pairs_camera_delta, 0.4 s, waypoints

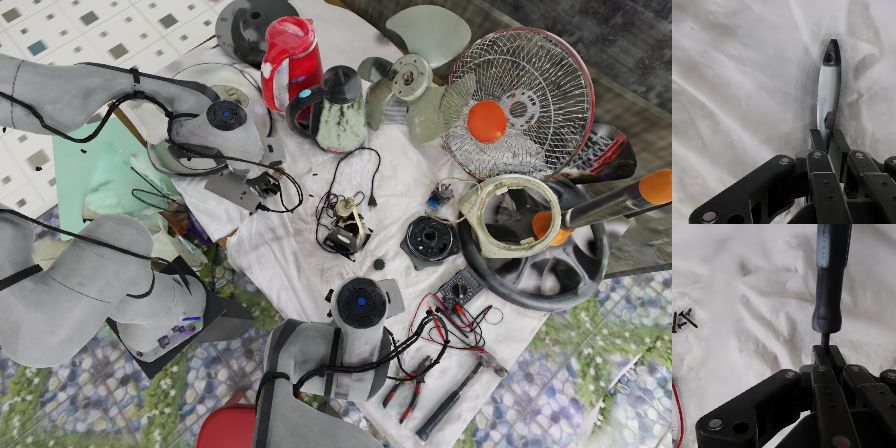R 36 204 777, 1 29 96, -86 -48 15, 6. L -206 -86 927, 0 34 94, -89 -43 15, 10. Camera 875, 0 -30 -95

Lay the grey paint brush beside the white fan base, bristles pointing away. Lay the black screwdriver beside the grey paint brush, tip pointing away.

R: position x=-63 y=-44 z=+14 rotation rx=-1.2 ry=-1.2 rz=-0.9 grip=-5 | L: position x=+0 y=-3 z=+2 rotation rx=+2.0 ry=-0.2 rz=-0.7 grip=-10
